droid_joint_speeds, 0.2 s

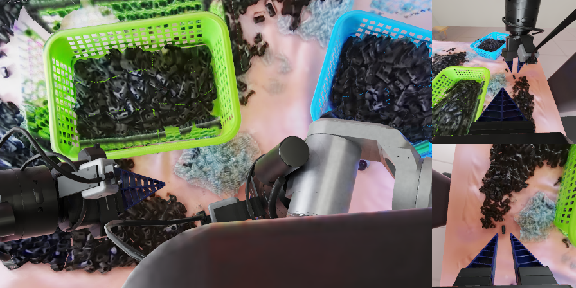R joints -39 -35 74 -93 -46 57 -124, 217 -56 56, -7 29 -95, 98 22 0, 29. L joints -39 59 -89 -85 7 -31 61, 254 85 155, 12 -88 -46, -99 -13 0, 0. Camera 139 13 1017, 19 -1 -98, -8 -100 0

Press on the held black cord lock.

[0.01, 0.01, 0.01, 0.02, 0.00, -0.02, 0.00, 0.71, 0.00, 0.00, 0.00, 0.00, 0.00, 0.00, 0.00, 1.00]
